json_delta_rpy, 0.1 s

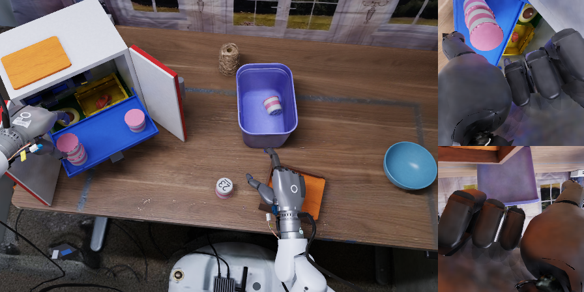R 471 -8 112, 65 50 -57, -76 49 -43, 75, tips -67 -120 237, -65 -208 237, -22 -139 132, -6 -145 127, 10 -152 120. L 419 490 269, 10 2 -100, 97 22 10, 74, tips -62 127 223, -63 215 223, -24 151 121, -4 154 117, 18 153 117. Camera 25 59 1118, 44 5 -90, 11 -99 0

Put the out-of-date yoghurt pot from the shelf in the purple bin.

{"right": {"grip": 0.81}, "left": {"position": {"x": 2.6, "y": 0.8, "z": -11.1}, "rotation": {"roll": 0.2, "pitch": -0.2, "yaw": 0.1}, "grip": 0.80}}
